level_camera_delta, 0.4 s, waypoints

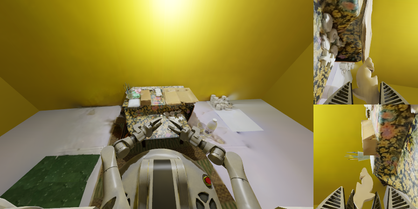R 102 552 445, -70 6 71, 1 100 -8, 69. L 24 551 467, 71 11 70, 0 -99 15, 44. Base. Camera 756, 0 63 78, 100 1 0

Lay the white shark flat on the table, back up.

R498496500501500501501 L499500500500500500489 B500500500
